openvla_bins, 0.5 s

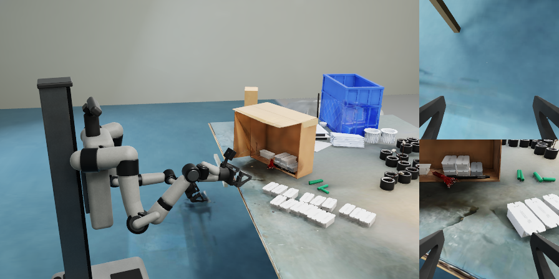R 142 146 1794, 84 3 54, 51 30 -81, 89. L -54 313 2364, 66 49 57, 32 51 -80, 89. Base. Camera 830, 0 -94 -34

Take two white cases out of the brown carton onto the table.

128 128 128 128 128 128 252 128 128 128 128 128 128 251 147 128 137
